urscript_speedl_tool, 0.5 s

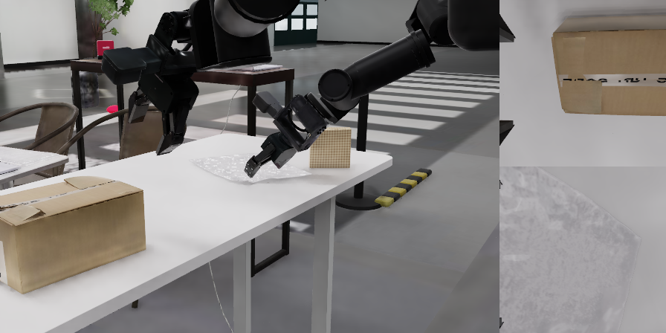R 24 370 1385, -51 77 39, 62 1 78, 106. L -166 188 944, -39 85 35, -63 -53 57, 75. Camera 373, 0 25 97, 100 0 0

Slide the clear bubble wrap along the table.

speedl(in_tool([0.007, -0.004, 0.007, 0.00, 0.02, 0.03]), a=5) # right
rq_move(1) # right
speedl(in_tool([0.000, 0.000, 0.000, 0.00, 0.00, 0.00]), a=5) # left
rq_move(75) # left
